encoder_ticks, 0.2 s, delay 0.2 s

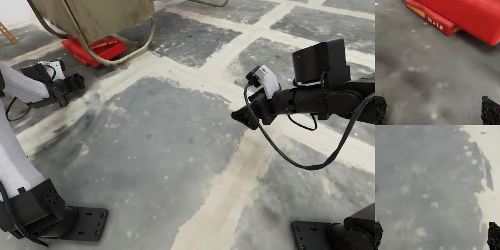R joints 24 76 43 -12 -20 -17, 304 -131 127, 47 58 -67, 76 -65 -2, 94. L joints 30 138 78 39 15 4, 552 595 28, 91 21 -36, 24 -97 4, 85. Camera -17 7 462, 60 6 -80, 6 -100 -3
2326,2909,2533,1916,1822,1856,94,2389,3616,2933,2486,2222,2091,85

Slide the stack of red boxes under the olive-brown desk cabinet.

2326,2909,2533,1916,1822,1856,94,2428,3533,2854,2549,2241,2097,94
